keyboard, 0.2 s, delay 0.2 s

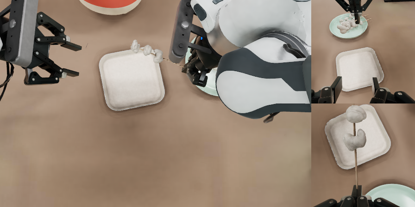R 112 740 220, -28 96 -6, 17 11 98, 2. L -134 682 217, 71 70 -3, -5 0 -100, 52. Camera 858, 5 98 19, 100 -5 0

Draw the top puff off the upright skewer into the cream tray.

R> a4 f2 w4 q3 j5 x2
